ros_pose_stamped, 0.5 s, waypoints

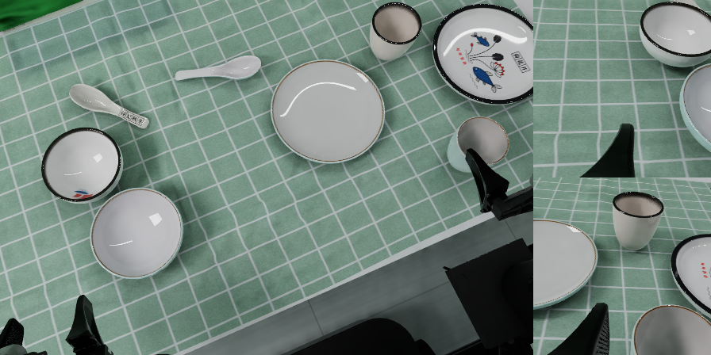R 175 -312 142, 93 -5 -36, 0 -99 12, 100. L 190 275 142, 83 -11 -55, -8 -99 8, 74. Camera 94 54 681, 28 -11 -95, -38 -92 0
right_pose: {position: {x: 0.1751, y: -0.3121, z: 0.1422}, orientation: {x: 0.824, y: 0.035, z: 0.564, w: 0.051}}
right_gripper: {position: 0.0998}
left_pose: {position: {x: 0.1900, y: 0.2748, z: 0.1421}, orientation: {x: 0.880, y: -0.018, z: 0.472, w: 0.052}}
left_gripper: {position: 0.0738}

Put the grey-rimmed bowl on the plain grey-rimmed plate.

left_pose: {position: {x: 0.2315, y: 0.2647, z: 0.1221}, orientation: {x: 0.974, y: 0.048, z: 0.188, w: 0.121}}
left_gripper: {position: 0.0397}
